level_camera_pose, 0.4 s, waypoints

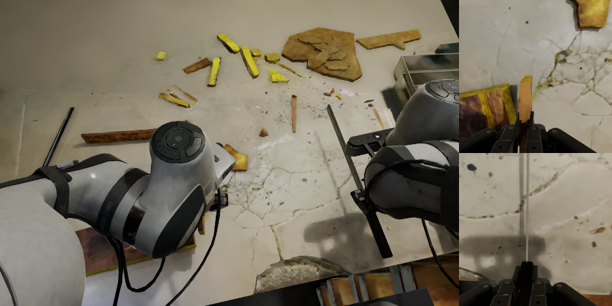R 324 675 183, 4 98 -20, 97 1 23, 17. L -67 686 180, 0 100 1, 100 0 5, 9. Camera 772, 0 90 43, 100 0 0
R581669296504598480597501523017 L483672295500600501600500505009

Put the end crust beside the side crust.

R581669296504598480597501523000 L478668303499600500586500449009
